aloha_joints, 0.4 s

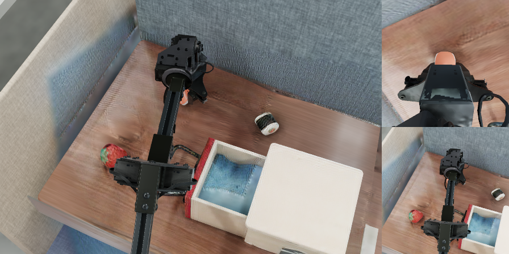R joints 19 61 -55 0 76 38, 483 168 32, 11 4 -99, -33 -94 -8, 31. Camera 3 -93 837, 44 23 -87, 47 -88 0
[0.332, 1.060, -0.966, 0.000, 1.332, 0.668, 0.55]

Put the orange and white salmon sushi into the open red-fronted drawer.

[0.317, 0.954, -0.950, 0.005, 1.457, 0.776, 0.48]
